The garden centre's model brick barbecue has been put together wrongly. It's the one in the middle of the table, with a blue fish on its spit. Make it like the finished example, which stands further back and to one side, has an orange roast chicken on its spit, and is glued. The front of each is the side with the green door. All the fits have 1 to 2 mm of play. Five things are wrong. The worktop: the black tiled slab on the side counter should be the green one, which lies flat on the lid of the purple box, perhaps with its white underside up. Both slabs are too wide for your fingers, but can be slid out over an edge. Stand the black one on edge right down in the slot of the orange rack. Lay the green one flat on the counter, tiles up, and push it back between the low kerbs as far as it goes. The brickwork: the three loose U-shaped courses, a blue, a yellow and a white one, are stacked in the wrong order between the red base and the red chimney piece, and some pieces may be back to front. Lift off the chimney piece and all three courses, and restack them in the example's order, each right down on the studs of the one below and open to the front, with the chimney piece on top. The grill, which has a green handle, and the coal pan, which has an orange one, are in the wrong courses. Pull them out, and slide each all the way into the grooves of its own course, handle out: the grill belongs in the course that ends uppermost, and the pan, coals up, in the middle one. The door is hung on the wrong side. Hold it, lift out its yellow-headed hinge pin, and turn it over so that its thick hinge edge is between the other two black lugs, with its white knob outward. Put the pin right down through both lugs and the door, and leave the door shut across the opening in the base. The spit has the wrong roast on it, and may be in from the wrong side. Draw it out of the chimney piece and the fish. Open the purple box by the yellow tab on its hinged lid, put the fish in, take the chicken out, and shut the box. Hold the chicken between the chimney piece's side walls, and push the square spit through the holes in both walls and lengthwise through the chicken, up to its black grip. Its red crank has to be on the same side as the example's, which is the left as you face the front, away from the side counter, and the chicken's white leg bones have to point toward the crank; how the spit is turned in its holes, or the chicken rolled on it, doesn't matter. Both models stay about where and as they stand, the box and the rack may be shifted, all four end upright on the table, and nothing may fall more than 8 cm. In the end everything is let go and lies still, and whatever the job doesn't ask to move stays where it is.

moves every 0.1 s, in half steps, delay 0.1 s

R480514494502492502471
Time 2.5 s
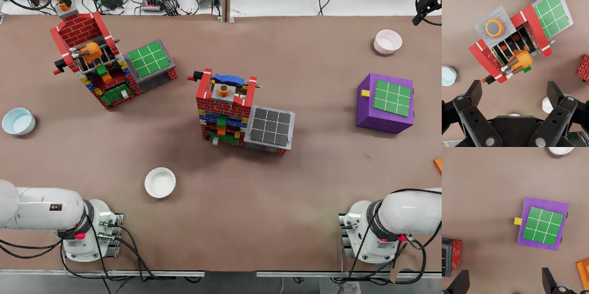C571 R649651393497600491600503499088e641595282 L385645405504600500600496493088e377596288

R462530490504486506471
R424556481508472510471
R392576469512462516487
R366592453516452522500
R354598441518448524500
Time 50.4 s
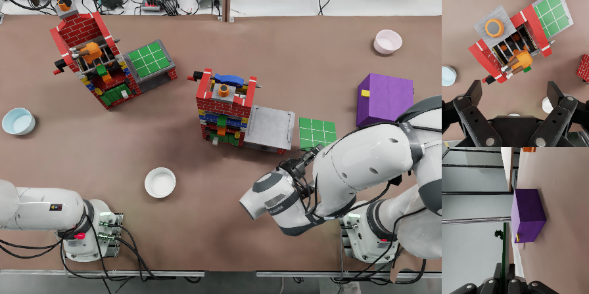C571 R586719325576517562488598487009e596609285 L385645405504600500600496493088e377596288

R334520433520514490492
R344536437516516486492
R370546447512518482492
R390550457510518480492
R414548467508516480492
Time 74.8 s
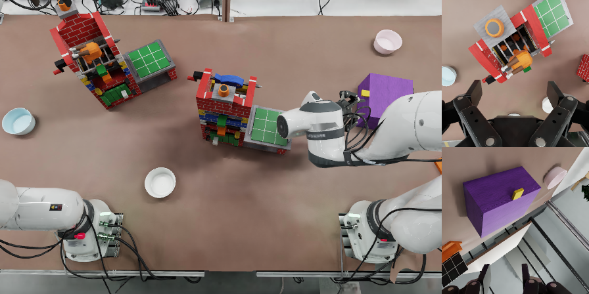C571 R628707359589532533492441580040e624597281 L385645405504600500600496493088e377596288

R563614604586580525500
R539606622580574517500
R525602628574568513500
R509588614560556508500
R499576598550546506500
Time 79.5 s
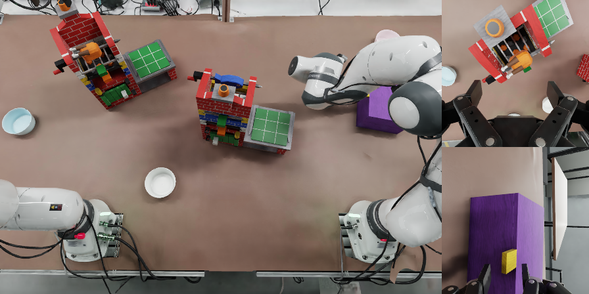C571 R647739390590543494543410500040e615619320 L385645405504600500600496493088e377596288

R540510510502496496500
R530504512504496496500
R524500512504496496500
R518486514504494500500
R516472514504494506500
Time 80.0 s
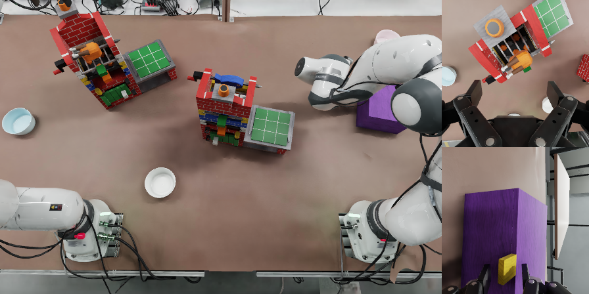C571 R652741389589544493544410500040e618618320 L385645405504600500600496493088e377596288

R518450512504494514500
R520432510504496520500
R530406502504496532500
R536388494502498542500
R554372484502500552500
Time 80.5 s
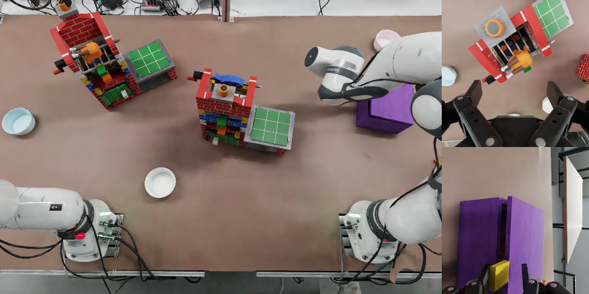C571 R654733392583555496555417499040e624610312 L385645405504600500600496493088e377596288

R570360478502500558500
R590364471504500560500
R602376467504500562500
R612396463504500562500
R618414465502500562500
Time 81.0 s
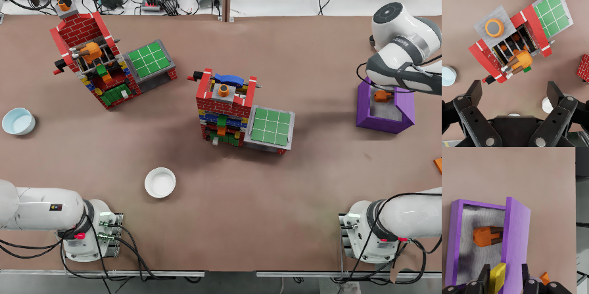C571 R667708389556583497583444498040e638596286 L385645405504600500600496493088e377596288

R624436467502500562500
R628452471502500562500
R628470477502500558500
R628480485500500554500
R612492495500500544500
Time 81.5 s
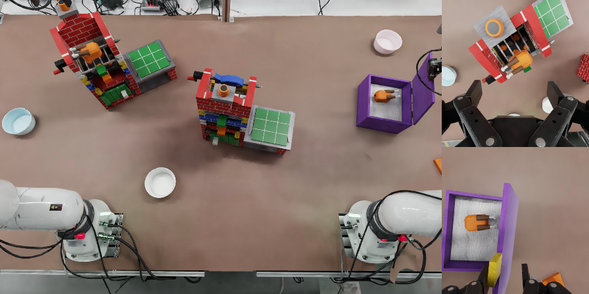C571 R691696380517599500599483496040e646594272 L385645405504600500600496493088e377596288

R598502499496500538500
R578512509492498528500
R566518516490498522500
R556520518490498518500
R552518518490498518500
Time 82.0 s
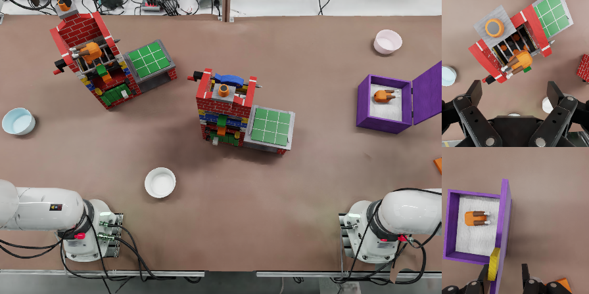C571 R706695376493600504600507496040e650595276 L385645405504600500600496493088e377596288

R548516516492498516500
R546512514492498514500
R538508514492498510500
R530506514492498508500
R522494516492498504500
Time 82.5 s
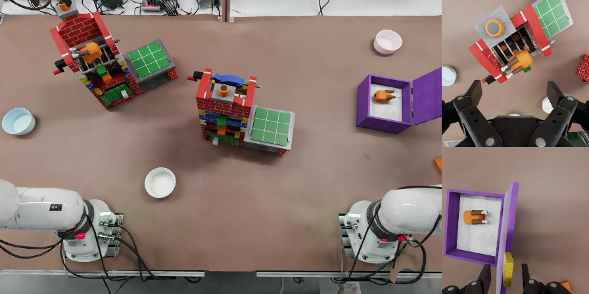C571 R713697376484599503599516497040e652596283 L385645405504600500600496493088e377596288

R518484518492498502500
R516468518494498502500
R518458516494500500500
R520450514494500500500
R518446512492500500500
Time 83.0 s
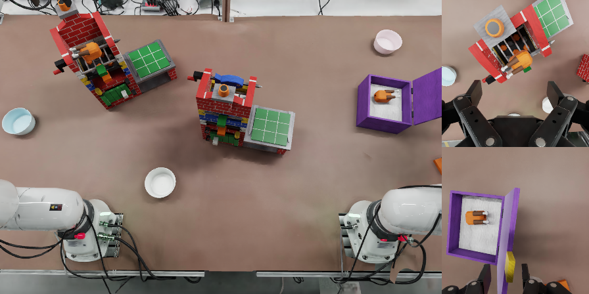C571 R714692377483599503599517497040e652597285 L385645405504600500600496493088e377596288

R516452508492500500500
R516458508492500500500
R514470506492500498500
R512478504492500498500
R512486502492500498500
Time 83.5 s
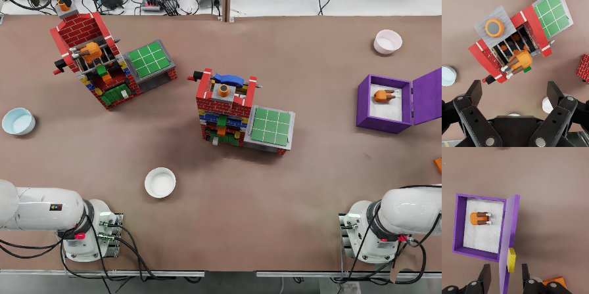C571 R715686378483598503598517498040e652597284 L385645405504600500600496493088e377596288

R510490502492500498500
R510492500492500498500
R510494500492500498500
R510494500492500498500
R510494500492500498500
R510496502492500498500
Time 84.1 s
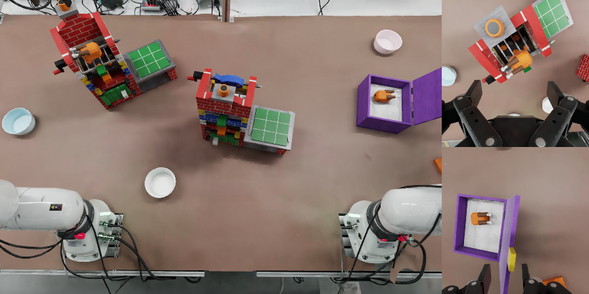C571 R715684377482598503598518498040e652597285 L385645405504600500600496493088e377596288

R510500504492502498500
R510506504494502498500
R508508506494502498500
R504508504
hold
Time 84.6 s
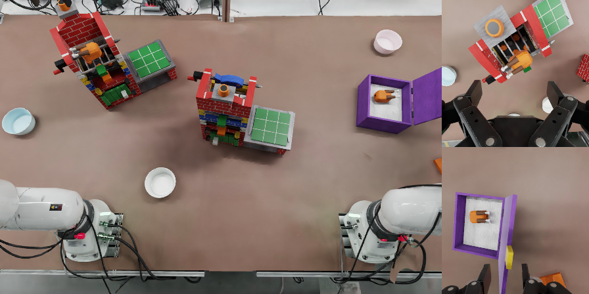C571 R717684378483599500598517497040e653597287 L385645405504600500600496493088e377596288

hold
R498496498
R498494496
R498496496
R496496498
